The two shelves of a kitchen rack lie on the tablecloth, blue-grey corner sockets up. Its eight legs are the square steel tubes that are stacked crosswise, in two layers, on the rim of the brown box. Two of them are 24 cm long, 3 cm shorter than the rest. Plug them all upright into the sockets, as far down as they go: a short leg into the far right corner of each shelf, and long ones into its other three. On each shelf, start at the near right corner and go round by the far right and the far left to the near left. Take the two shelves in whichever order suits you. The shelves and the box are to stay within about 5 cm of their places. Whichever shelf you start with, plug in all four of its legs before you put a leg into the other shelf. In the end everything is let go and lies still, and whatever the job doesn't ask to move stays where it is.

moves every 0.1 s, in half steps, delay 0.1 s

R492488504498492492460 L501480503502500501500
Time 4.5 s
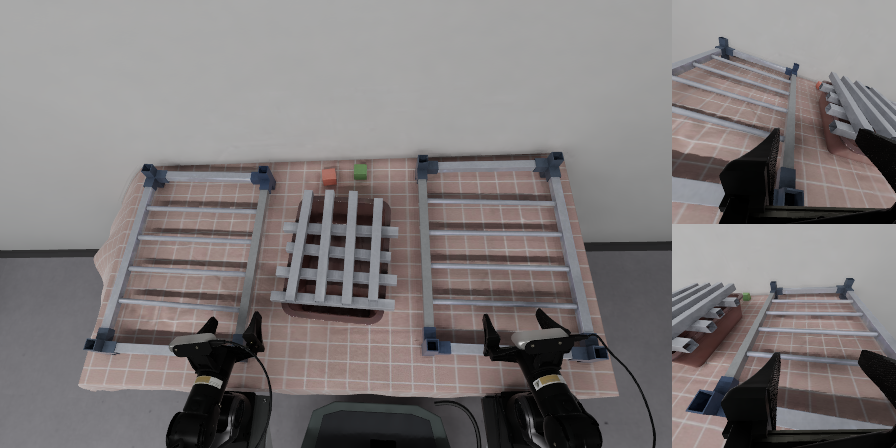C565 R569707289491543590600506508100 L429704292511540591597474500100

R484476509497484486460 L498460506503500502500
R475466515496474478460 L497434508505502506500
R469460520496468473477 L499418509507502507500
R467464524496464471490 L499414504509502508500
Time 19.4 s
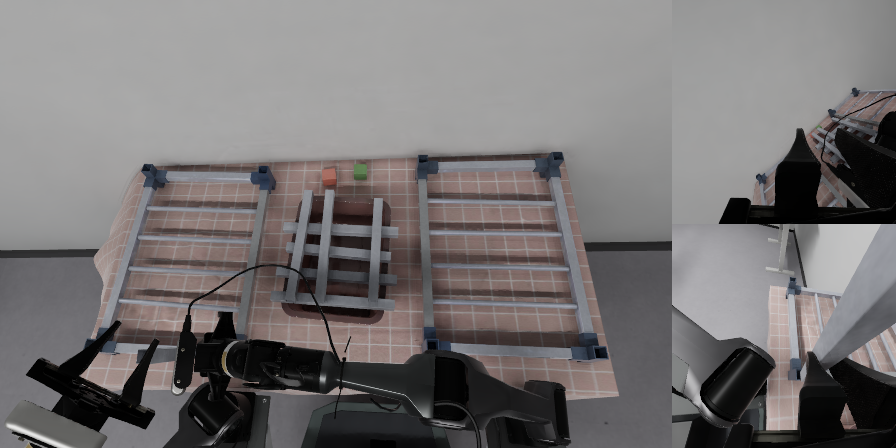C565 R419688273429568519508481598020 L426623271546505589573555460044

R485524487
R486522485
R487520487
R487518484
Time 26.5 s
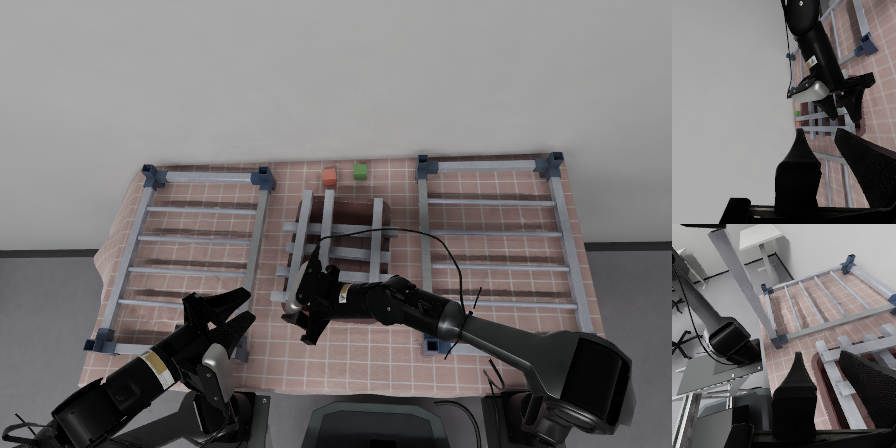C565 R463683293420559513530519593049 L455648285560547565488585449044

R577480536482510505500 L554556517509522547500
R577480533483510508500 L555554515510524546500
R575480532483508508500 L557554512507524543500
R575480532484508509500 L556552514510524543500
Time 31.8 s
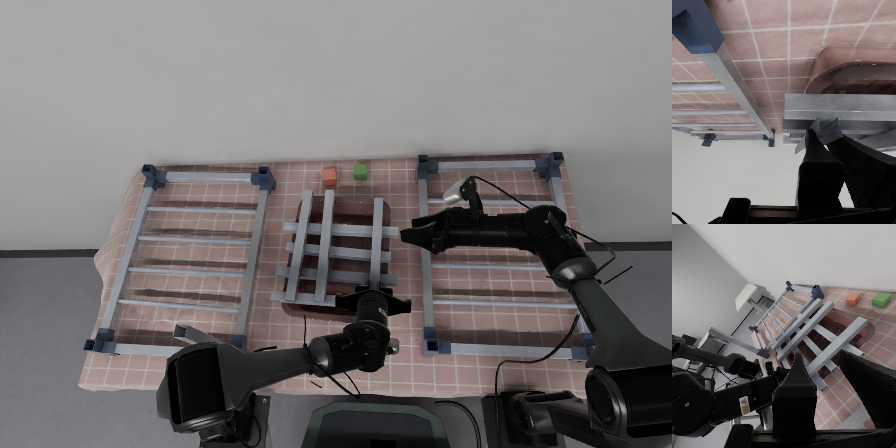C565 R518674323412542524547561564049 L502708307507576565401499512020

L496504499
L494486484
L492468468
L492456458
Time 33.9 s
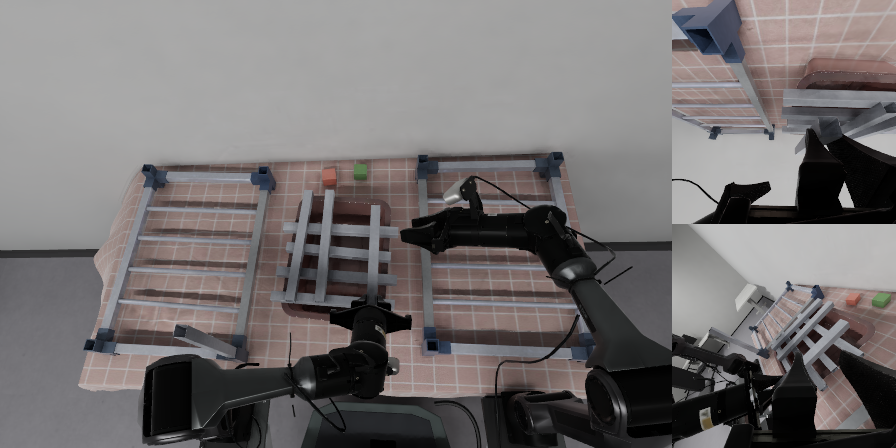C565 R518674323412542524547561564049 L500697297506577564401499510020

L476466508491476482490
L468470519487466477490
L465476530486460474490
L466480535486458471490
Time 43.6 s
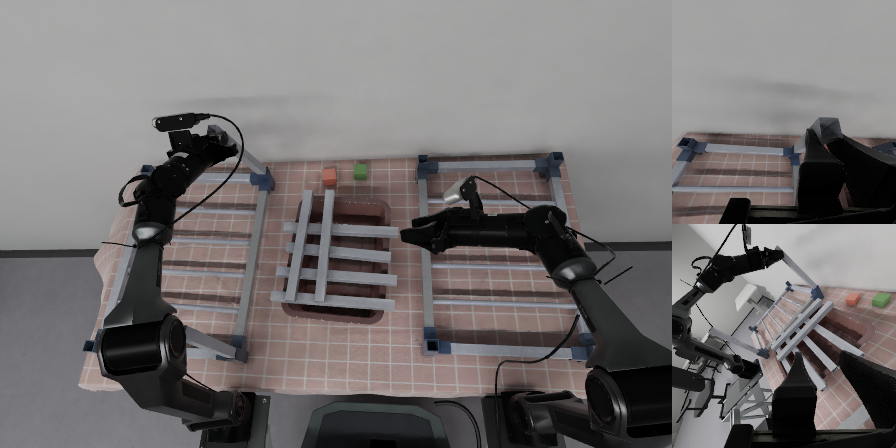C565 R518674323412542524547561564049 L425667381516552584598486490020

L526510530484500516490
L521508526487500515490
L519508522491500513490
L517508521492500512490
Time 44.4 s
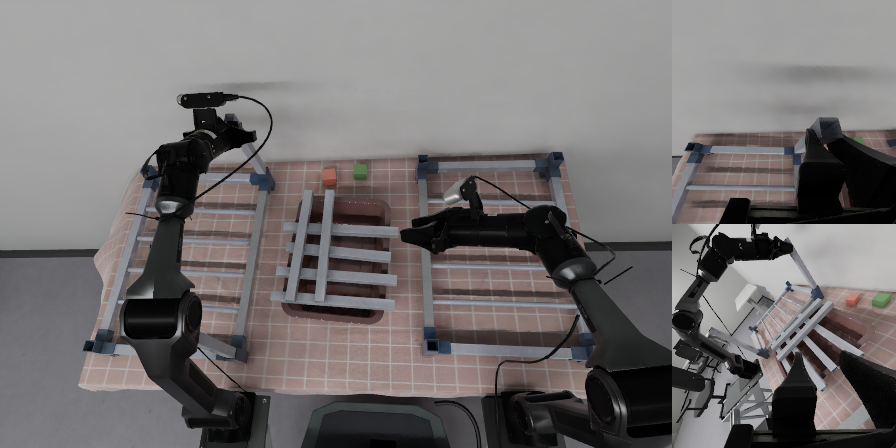C565 R518674323412542524547561564049 L431668387509563577599497490020

L513504516496498507490
L512504515496500507490
L509504511
L504502508
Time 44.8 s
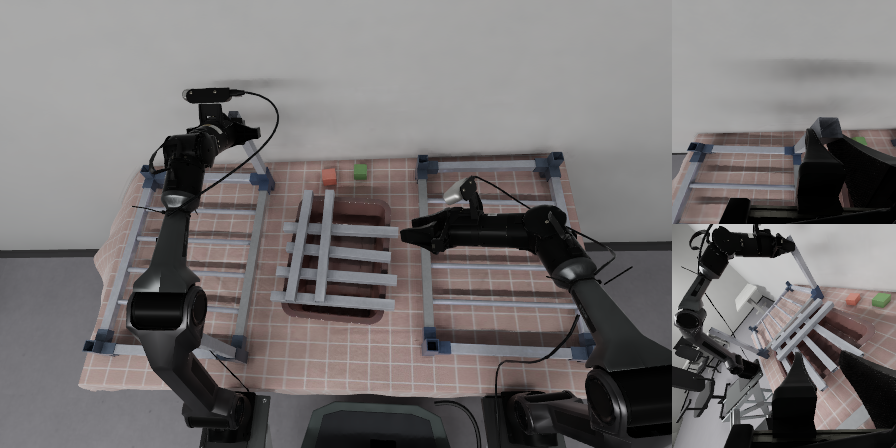C565 R518674323412542524547561564049 L433668388507565575600500491020

L503502507
L503502507
L503502507
L504502505
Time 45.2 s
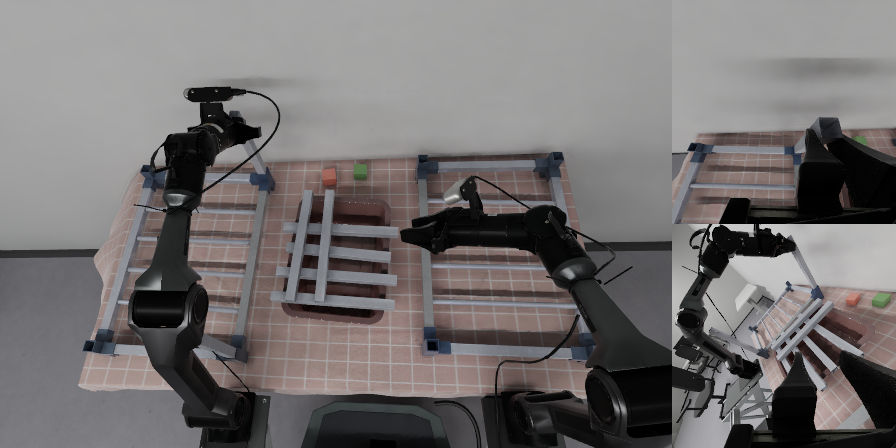C565 R518674323412542524547561564049 L433668389507566575600500491020

L502500504
hold
L501496503
L499496502
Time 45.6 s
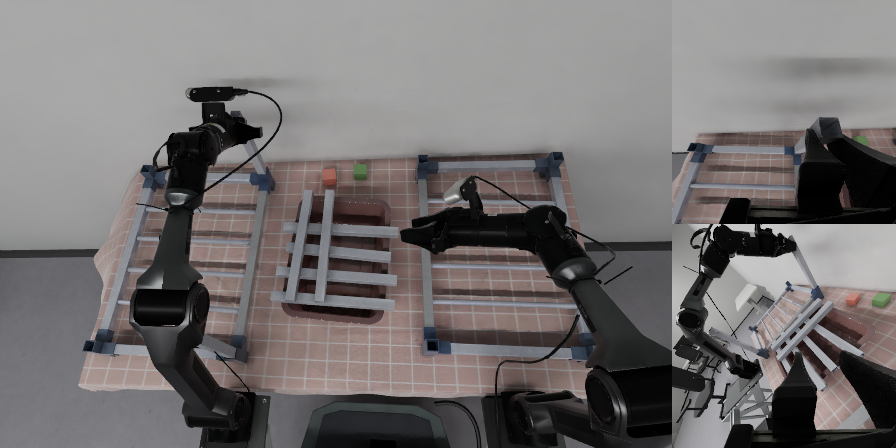C565 R518674323412542524547561564049 L433669389506566575600501491020

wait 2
L499502502
L501508503
L499514502
L501518503
L499514502503500499531
L500508500502500501531
L499506497500500500524
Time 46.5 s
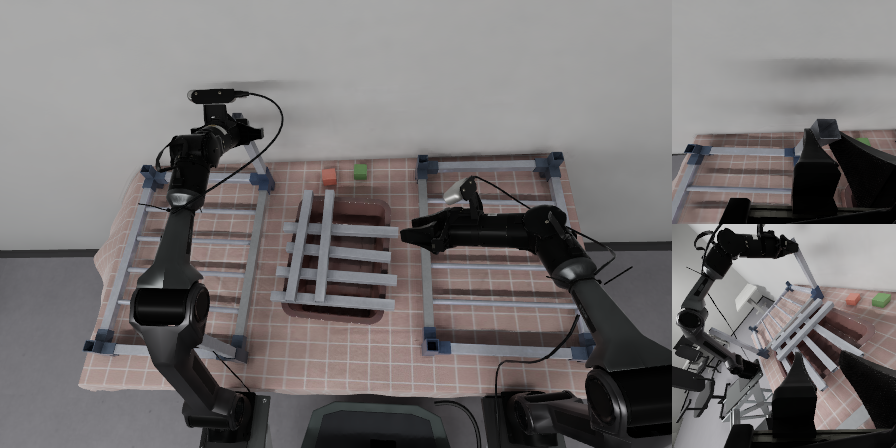C565 R518674323412542524547561564049 L433670390506564576600501491035

L500512490494500501505
L501516488493500500500
L501516488493500500500
L501514488493500500500
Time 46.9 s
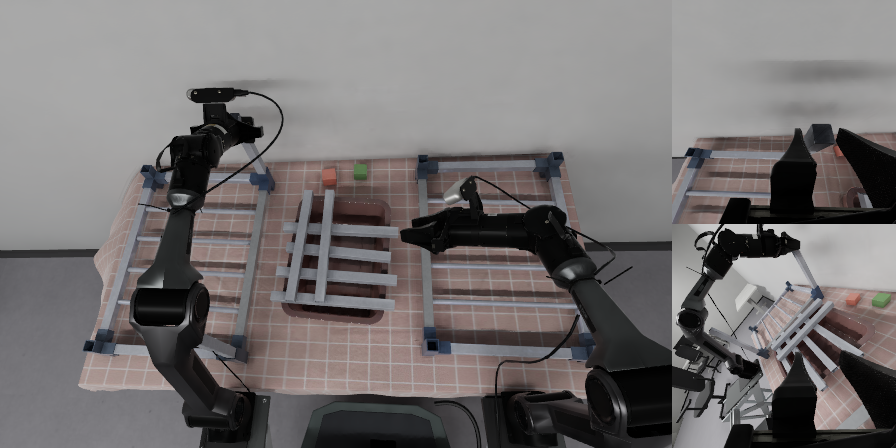C565 R518674323412542524547561564049 L433670391506563577600501491049

L501510491
L500506493
L498488474
L496470456
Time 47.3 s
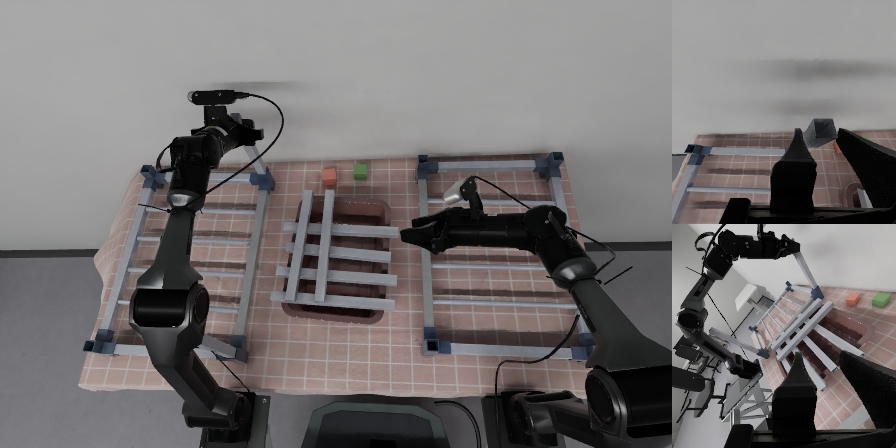C565 R518674323412542524547561564049 L433671389506565576600501491049

L496454442
L494448438
L500464442497500501495
L509484448494502498495
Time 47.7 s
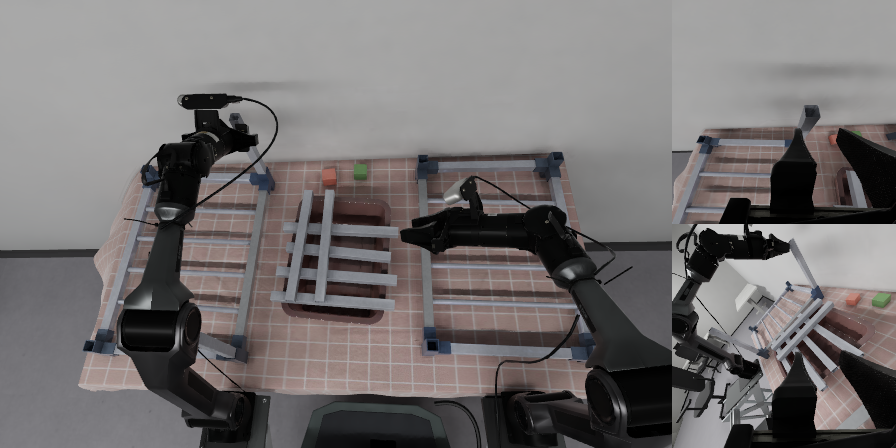C565 R518674323412542524547561564049 L433663380506565576600501491048

L526516455487504498500
L542540459482504498500
L552550458479504498500
L555550455478502500500
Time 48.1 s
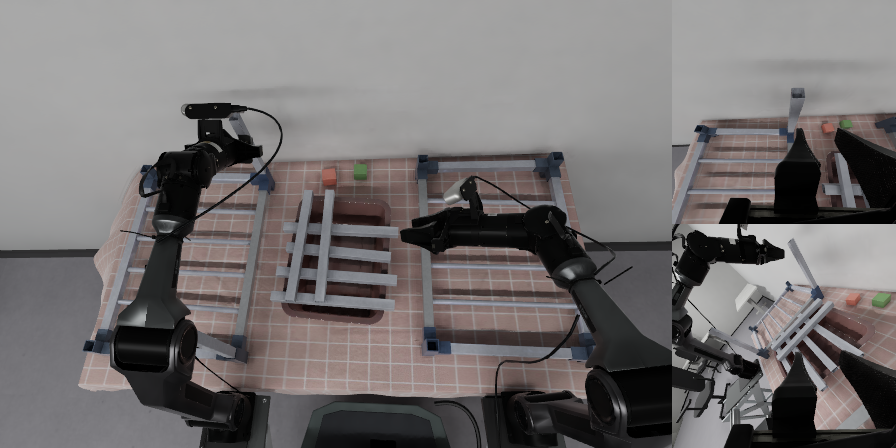C565 R518674323412542524547561564049 L437665372508570571599499489045

L553546454478500500500
L553544454479500498500
L553544454479500498500
L555546455479500498500
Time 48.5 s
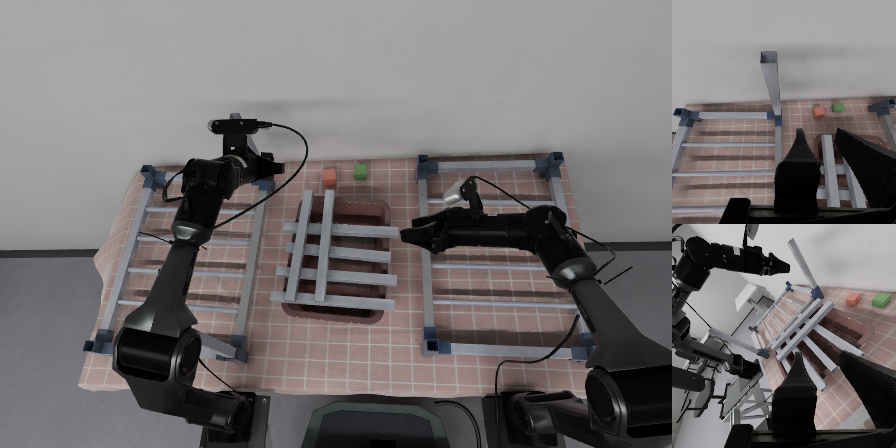C565 R518674323412542524547561564049 L447672365510578562599497488045

L555546455480500501500
L553544454480498501500
L553544454482498502500
L551546453480498501500
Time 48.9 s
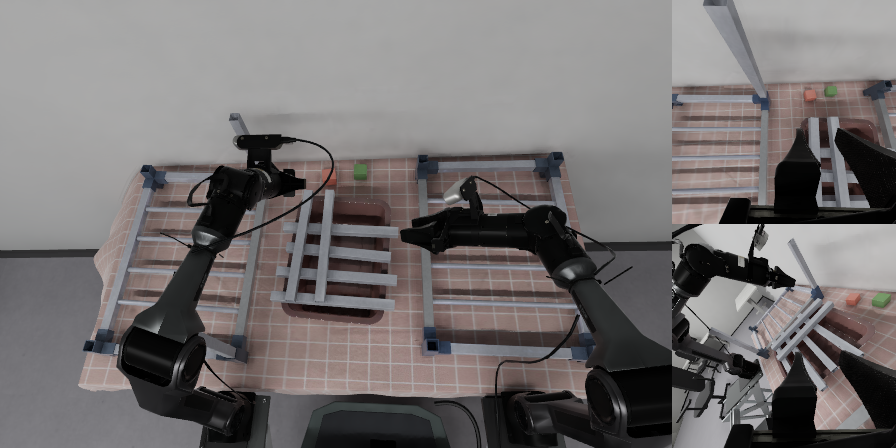C565 R518674323412542524547561564049 L457679357510584554599496488045

L551548453480498501500
L550548454480498501500
L535536470487498501500
L530538474488498504500
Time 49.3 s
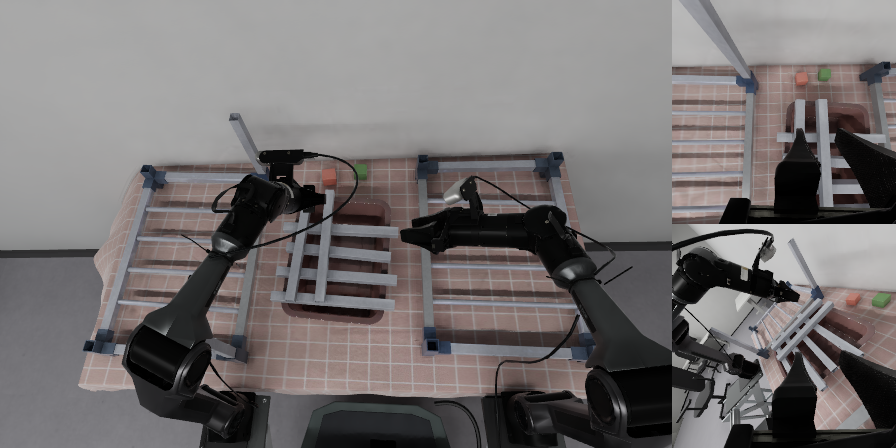C565 R518674323412542524547561564049 L465685349510588546599495489045

L528538476488500504500
L531538473486500503500
L521530480489500502500
L516526484492498502500
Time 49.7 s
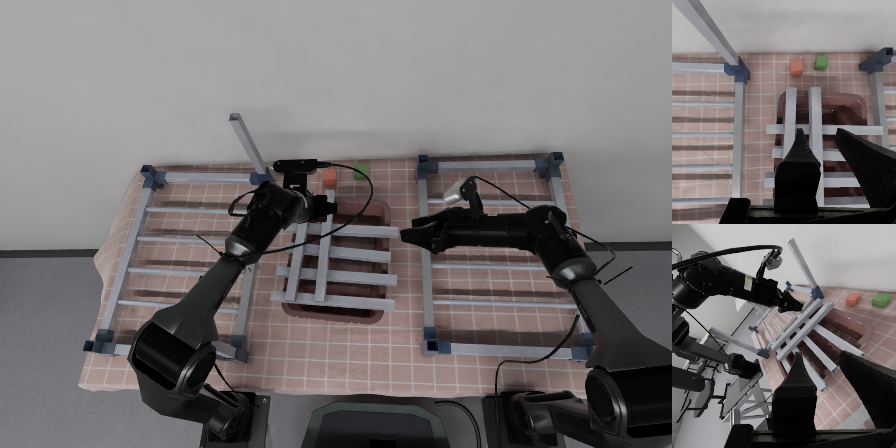C565 R518674323412542524547561564049 L470689345509591541599495489045

L515526486492498502500
L516526484492498502500
L513524487493500503500
L512524489493500503500
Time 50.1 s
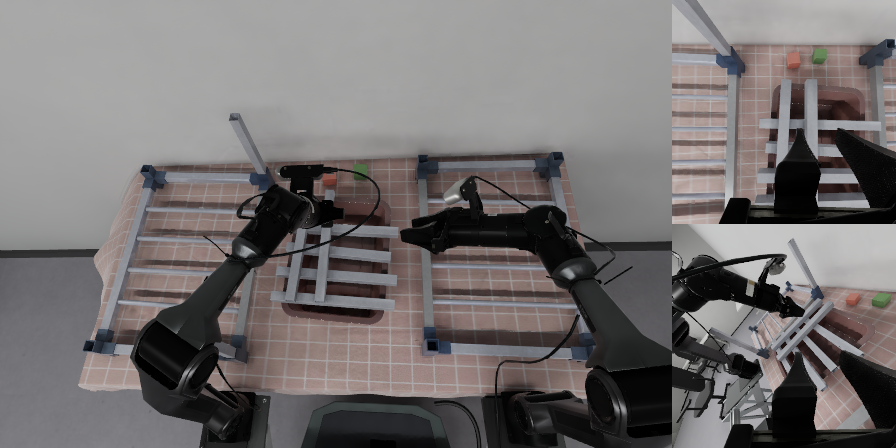C565 R518674323412542524547561564049 L473691342510592539599494490045

L510524490493500503500
L510522490493500503500
L510522490493500503500
L507518493493500503500
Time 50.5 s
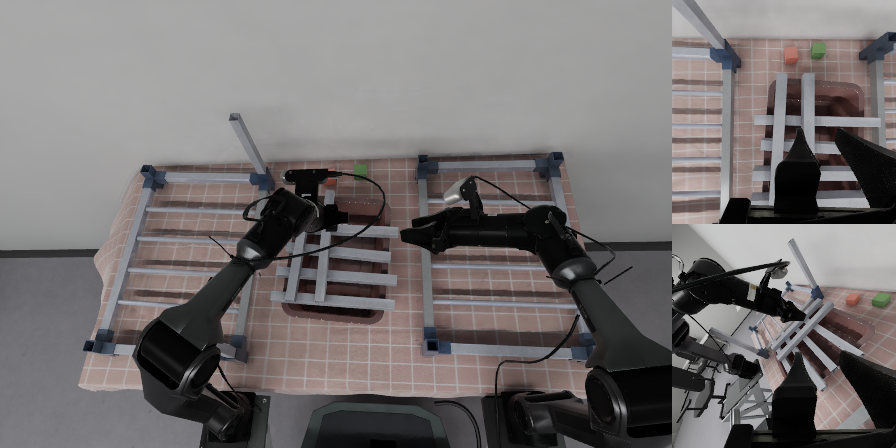C565 R518674323412542524547561564049 L475692340510592537599494489045

L502516497495500504500
L501514498
L500512500
L500510500
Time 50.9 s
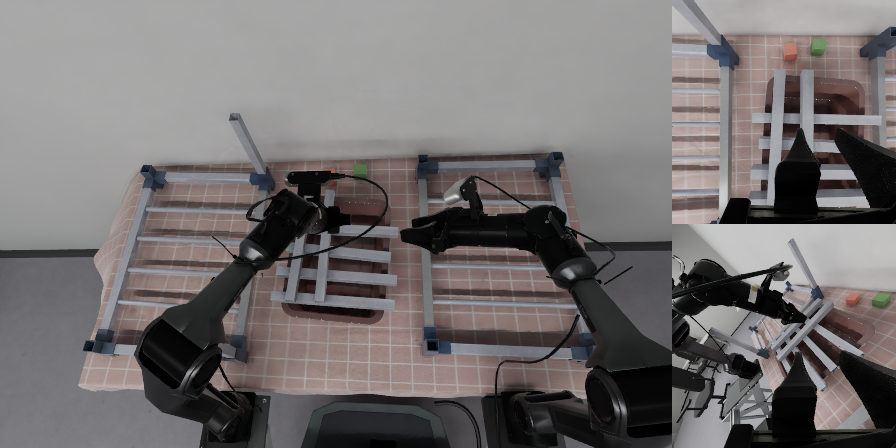C565 R518674323412542524547561564049 L476693340509593536599494489045

L499510502
L499508502
L499504502
hold
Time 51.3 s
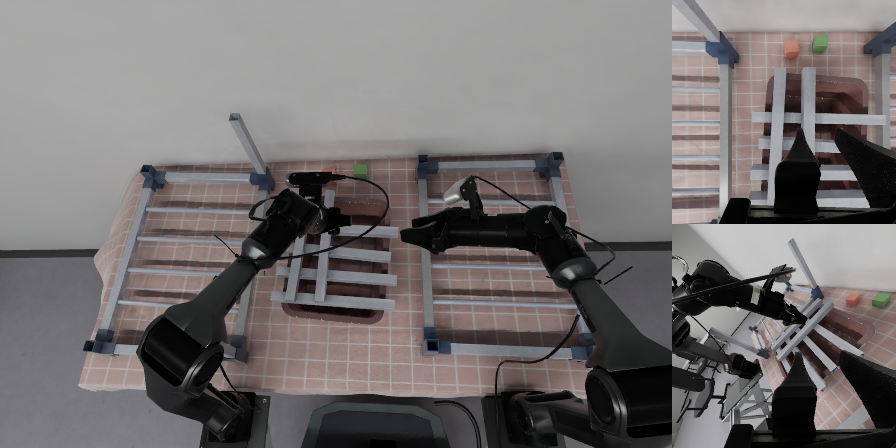C565 R518674323412542524547561564049 L475695339508593535599495490045

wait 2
L505524503493498503500
L508550506487498505500
L507570512483498508500
L506576516483500508500
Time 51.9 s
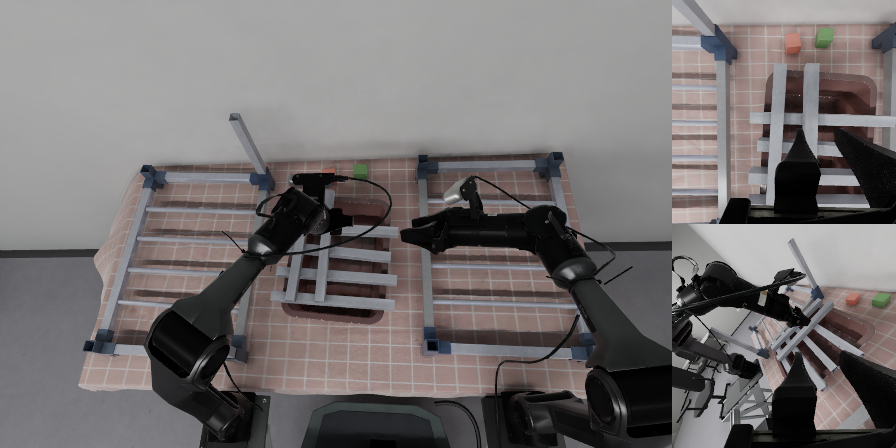C565 R518674323412542524547561564049 L476700340505595531599498490045

L504558515489500505500
L502542511493500503500
L502518508
L502504508
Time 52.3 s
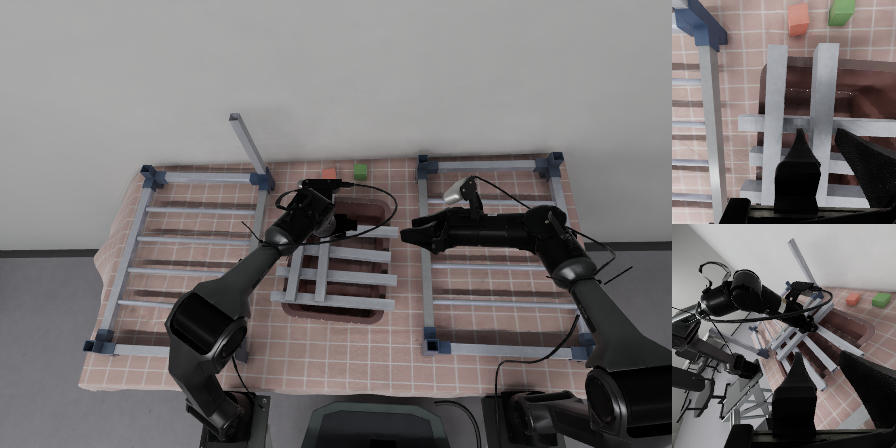C565 R518674323412542524547561564049 L476710341501597524600502490045

L502498508502500497460
L503498507502500497460
L503498507502500497470
L503498507502500497481
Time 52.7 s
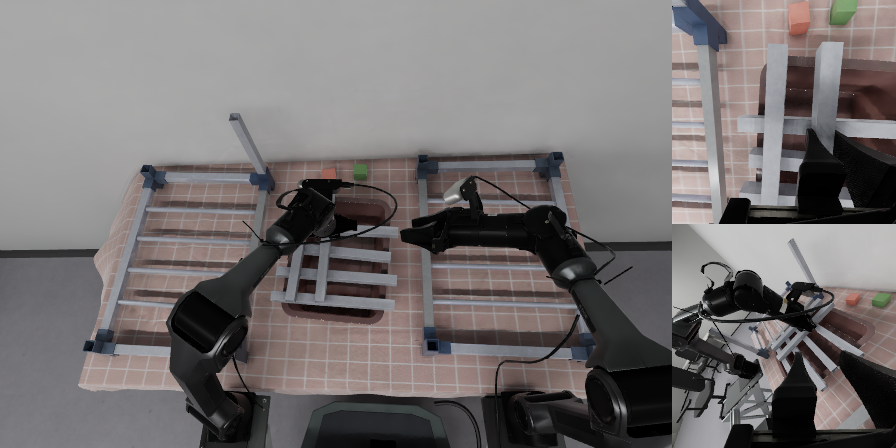C565 R518674323412542524547561564049 L476710342501597524600502491020

L503498507501500498481
L502498504501500498481
hold
hold
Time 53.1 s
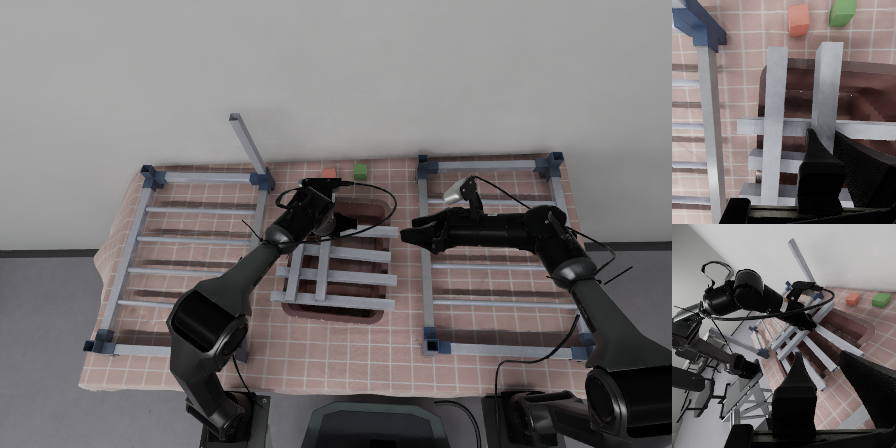C565 R518674323412542524547561564049 L476710342501597524600501491020

L501476496504500498490
L501452488508500496490
L498438484510500492490
L496434481513500492490
L497440476510500492490
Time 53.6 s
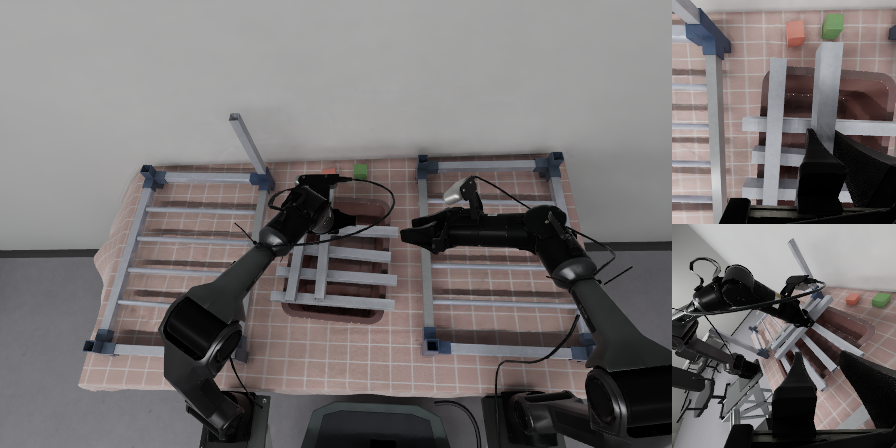C565 R518674323412542524547561564049 L476704342505596529600498491020

L498444474510500492490
L500462478506500495490
L500480483
L499494487
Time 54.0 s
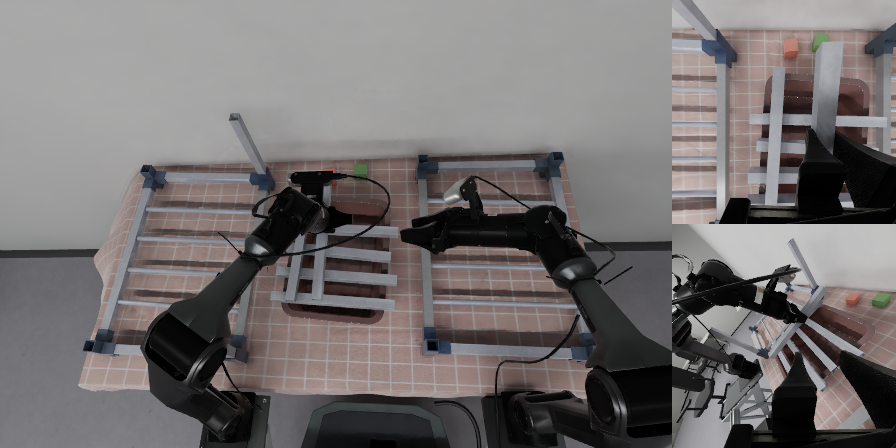C565 R518674323412542524547561564049 L476696340508594534599495490020

L501498488
L501496488
L500496490
L500498490
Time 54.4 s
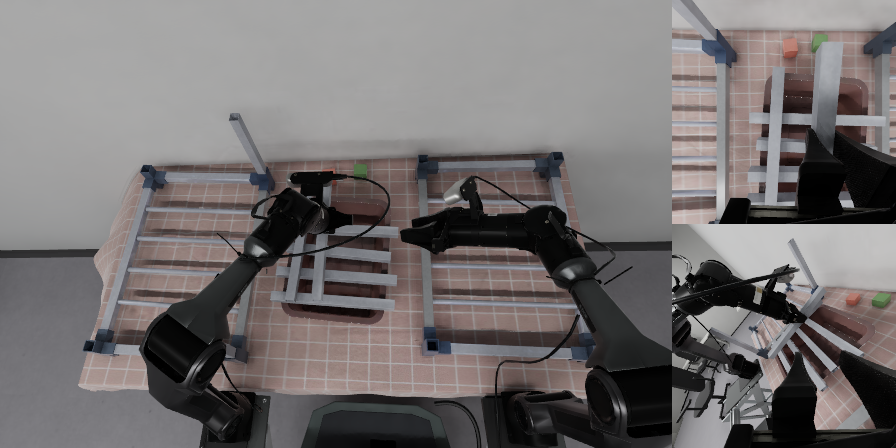C565 R518674323412542524547561564049 L476695340509593534599494490020

L498500492
L499500494
hold
L490486508506500502490
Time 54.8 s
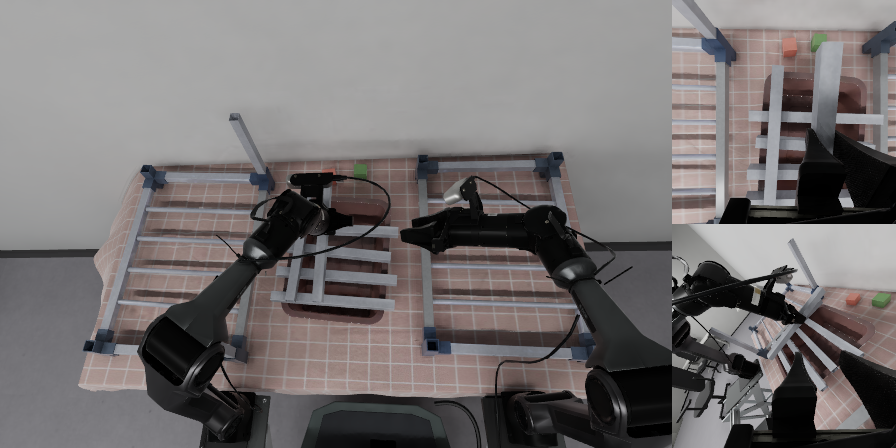C565 R518674323412542524547561564049 L476695339509593534599494490020

L482470516513502499490
L469462539523502499490
L457458560532504500490
L449462574535506505490
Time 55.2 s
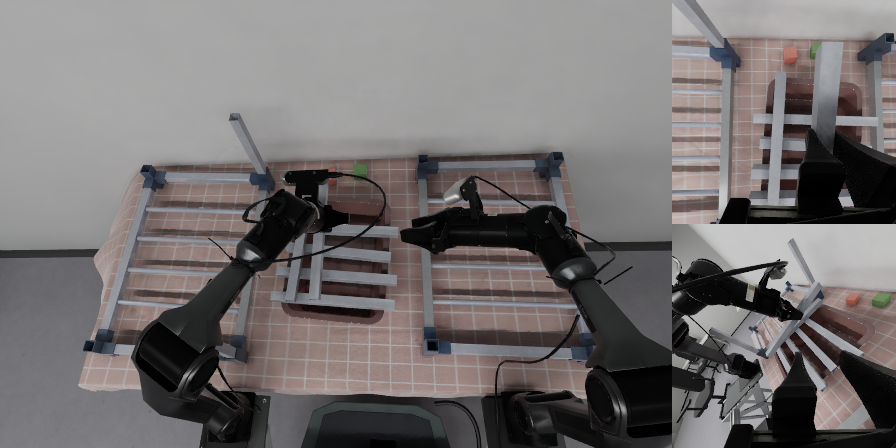C565 R518674323412542524547561564049 L474691341510591540599493490020

L446462577534506506490
L444462576535506509490
L443462573535506509490
L440460571537508510490
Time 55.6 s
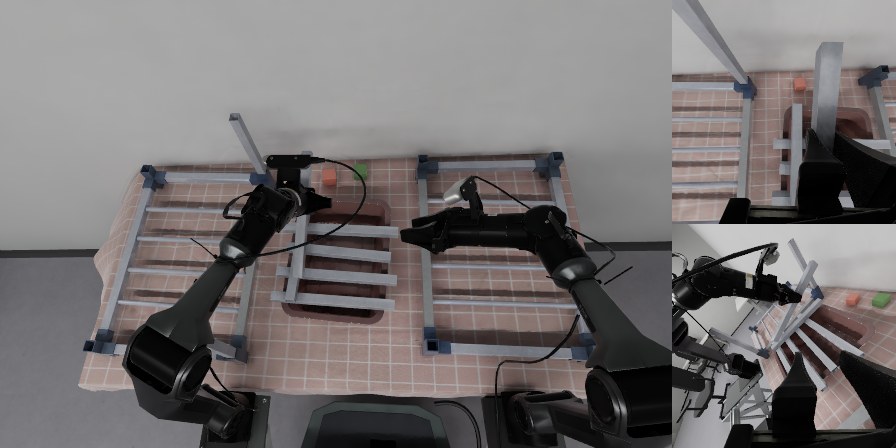C565 R518674323412542524547561564049 L466686352509583555599498487020

L440458568535508512490
L439456565534508514490
L437452561535508516490
L435450557535508516490
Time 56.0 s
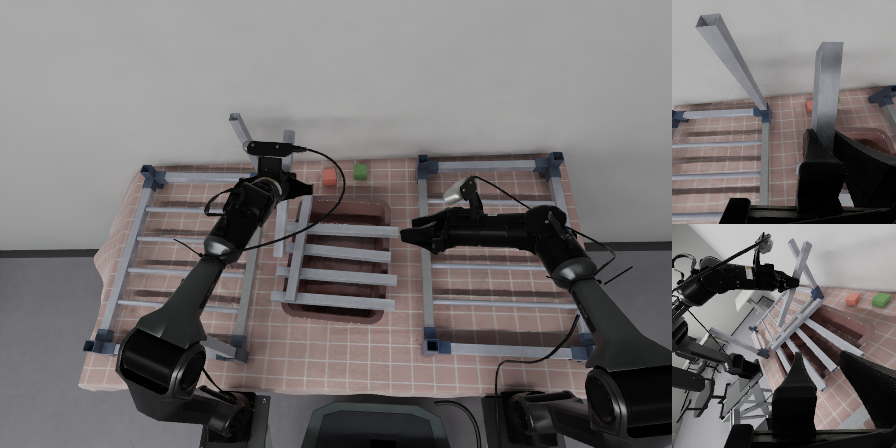C565 R518674323412542524547561564049 L456680362507573567599505485020

L434448554535506519490
L432446550534506521490
L431444548533506522490
L429444544534508525490
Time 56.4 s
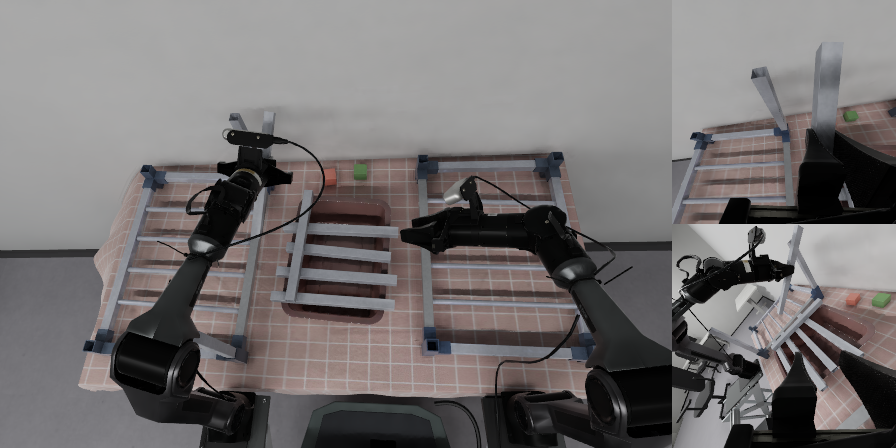C565 R518674323412542524547561564049 L446674370503562578597516484020

L427444540533508527490
L426446537531506529490
L424448533529506532490
L423452532529506536490
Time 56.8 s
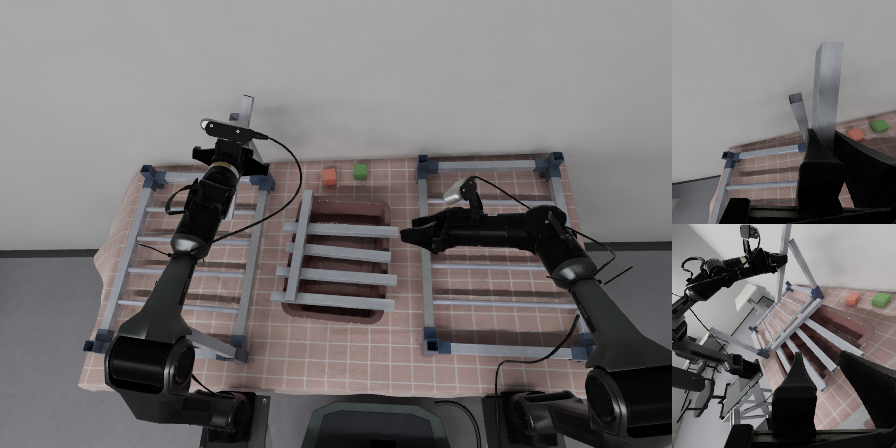C565 R518674323412542524547561564049 L434667376498550587594531485020

L419454530526506540490
L418460529524506543490
L419466527520506545490
L417476526516506547490
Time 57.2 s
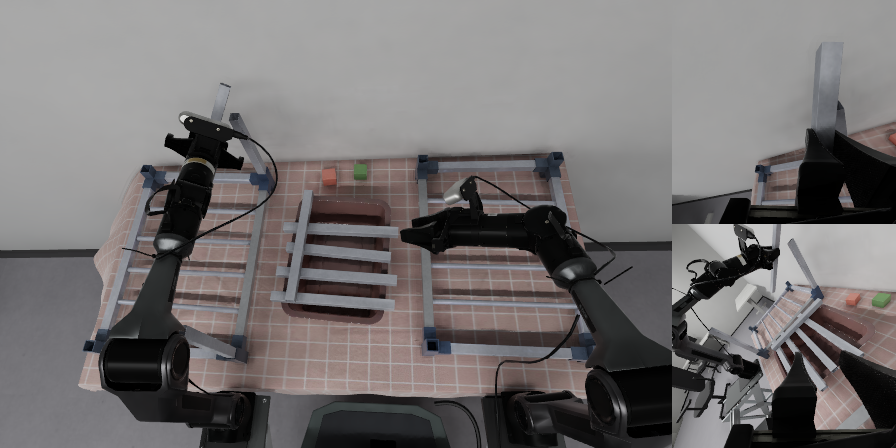C565 R518674323412542524547561564049 L421660380491537592585551488020

L416484528513504548490
L414490527510504550490
L414490524508504552490
L415490522507506553490
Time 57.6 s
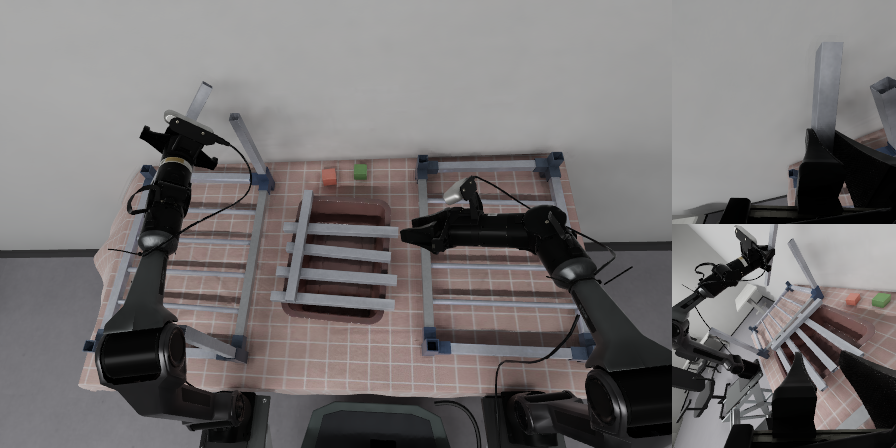C565 R518674323412542524547561564049 L407659383485530594570571489020

L414490519506508552490
L417494516503508553490
L418498514500508553490
L418500510498510552490
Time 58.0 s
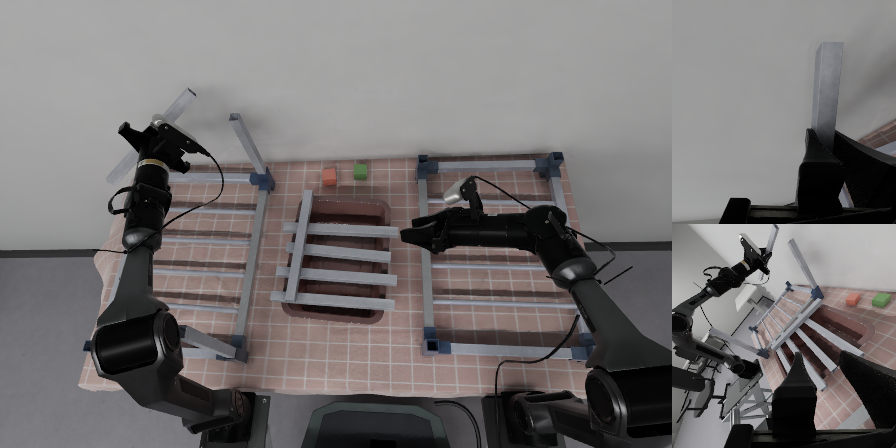C565 R518674323412542524547561564049 L392660385480524595547588488020

L420504508498510552490
L421508502496510553490
L422512500496510553490
L422514498494510552490
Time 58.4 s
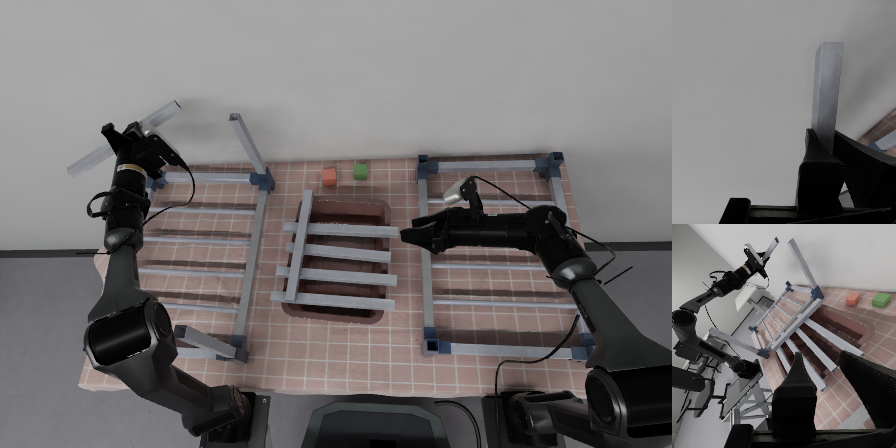C565 R518674323412542524547561564049 L379662385478521595521596483020

L421516495492512550490
L422518491491512552490
L422520486490512551490
L426522484490514551490
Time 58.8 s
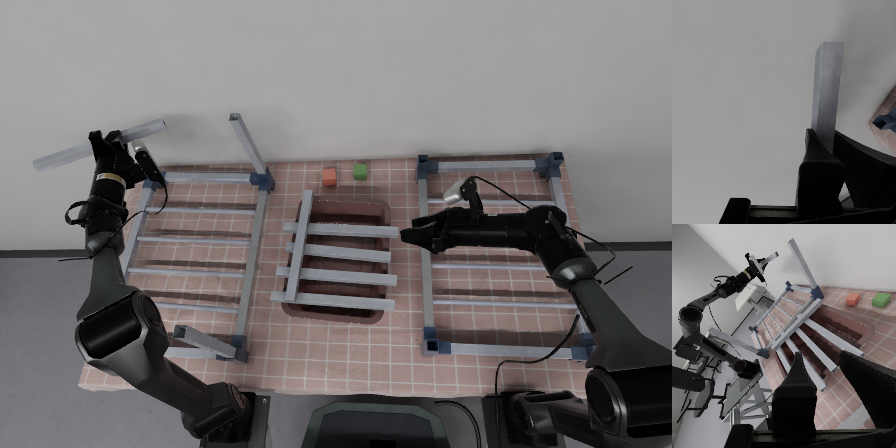C565 R518674323412542524547561564049 L366666383478521595494597477020

L429522483488514550490
L434522484490516551490
L438524485490516551490
L447522493491520549490
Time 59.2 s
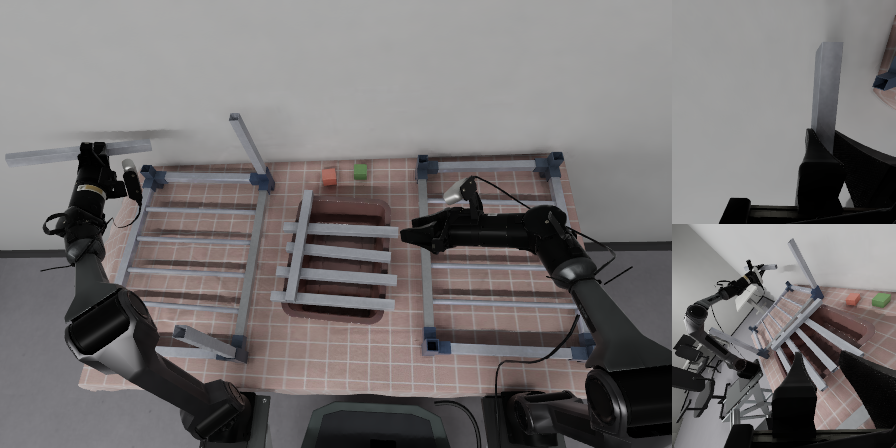C565 R518674323412542524547561564049 L355671380479522595467590472020

L455522499492520548490
L469518510496522548490
L480516518499524548490
L493512529502526547490
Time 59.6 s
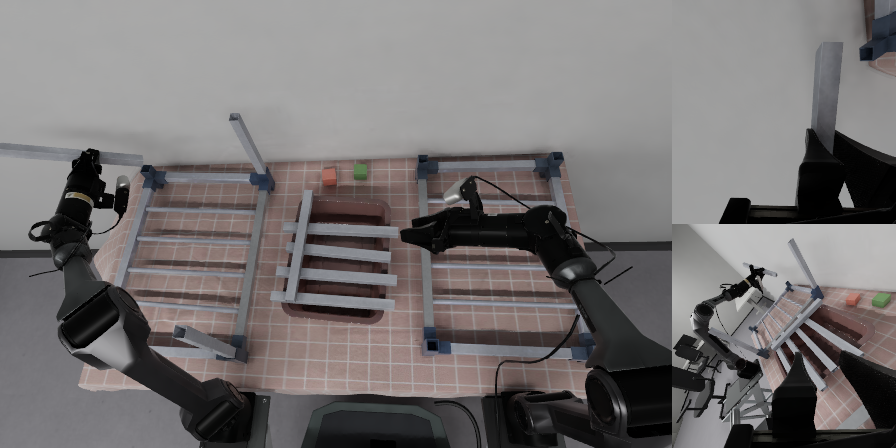C565 R518674323412542524547561564049 L348675380484522596443577473020

L501508534505526547490
L507504539507526546490
L512502542510524546490
L514500543513524545490
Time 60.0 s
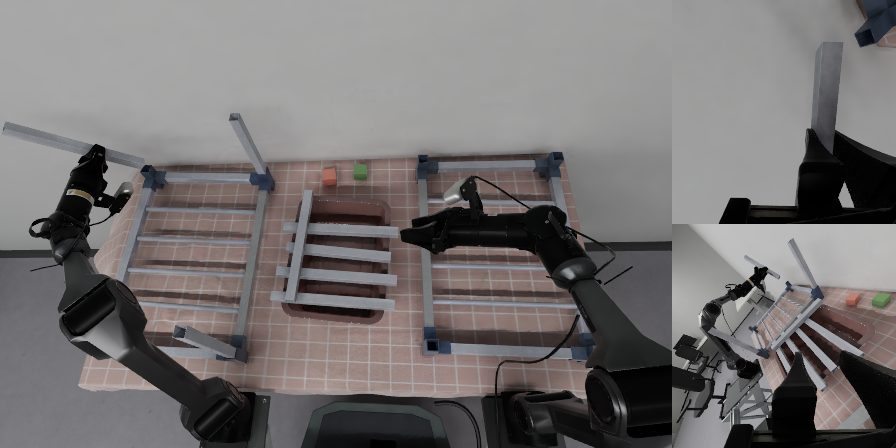C565 R518674323412542524547561564049 L348678385493518598422561483020

L520496545516524545490
L523496545517524546490
L524498540520522545490
L518512534520520542490
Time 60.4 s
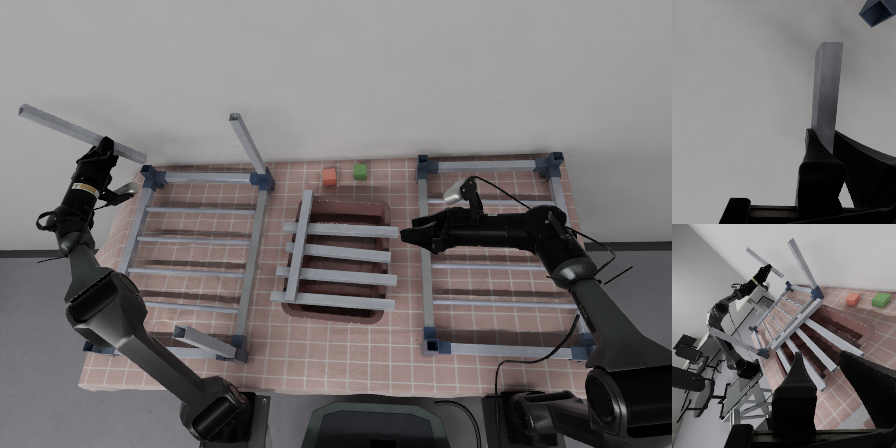C565 R518674323412542524547561564049 L350679393503512599409541498020

L513522528519518540490
L507518519514512529490
L500516510510506517490
L496510502507504507490
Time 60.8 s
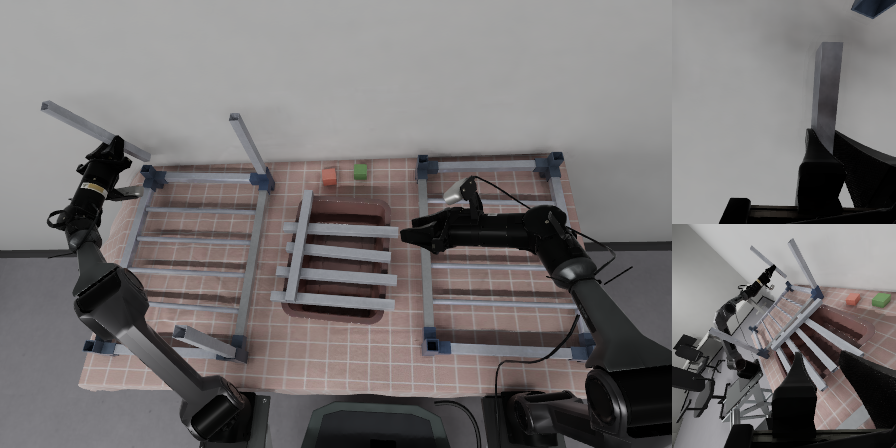C565 R518674323412542524547561564049 L352684397510506599403523508020

L496508499505502503490
L494508498
L492504497
L491508496
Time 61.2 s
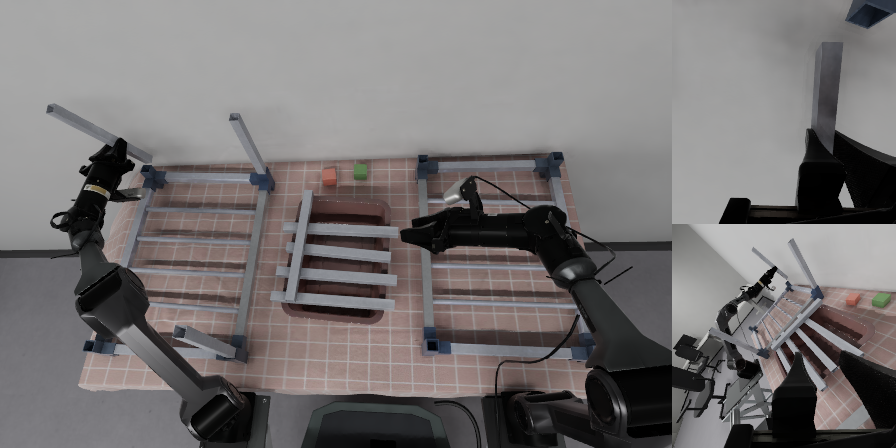C565 R518674323412542524547561564049 L352686397511506599403521509020

L491510496
L489514495
L489510495
L490504493
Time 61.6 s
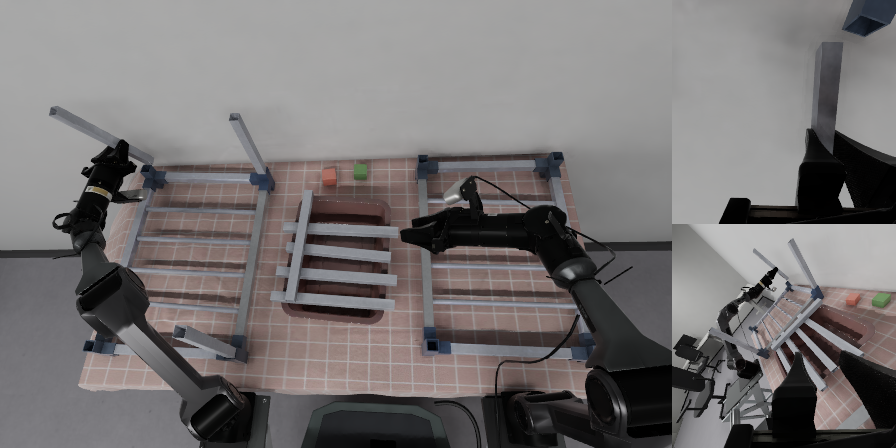C565 R518674323412542524547561564049 L352688397511506599403521510020

L492500494
L493498496
L493498496
L493498496
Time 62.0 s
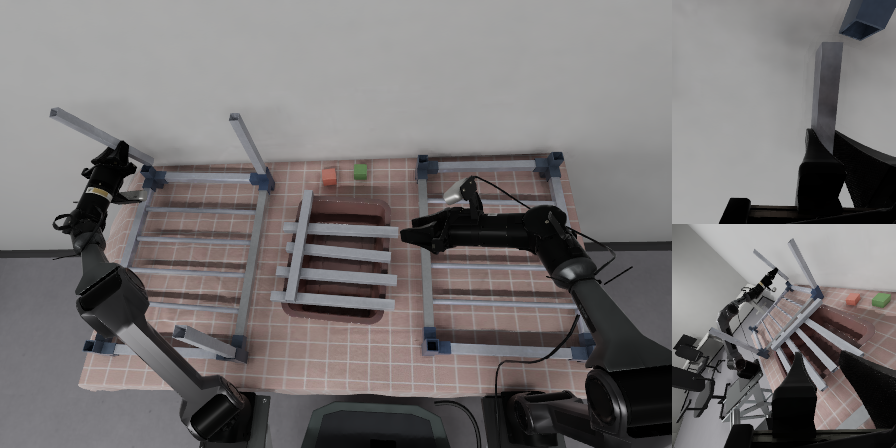C565 R518674323412542524547561564049 L352689397511505599403521510020

L495500497
L497500498
hold
hold
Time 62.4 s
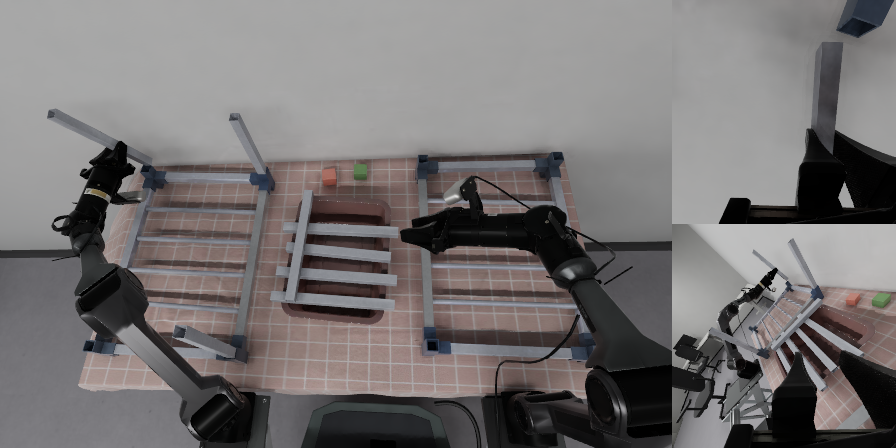C565 R518674323412542524547561564049 L351688396511504599403521510020

hold
L496506495503504499490
L492512490504506498490
L488516489504506498490
L485514490
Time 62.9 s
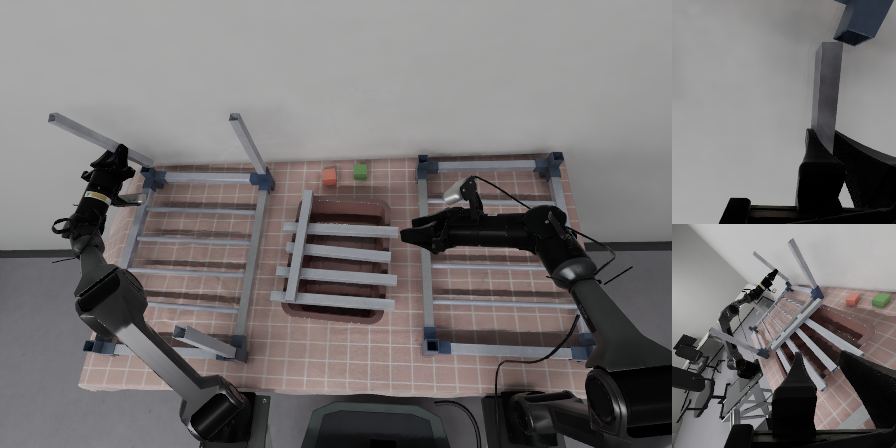C565 R518674323412542524547561564049 L351691395513503599403522512020

L490510493
L495514497
L496514499
L496516499
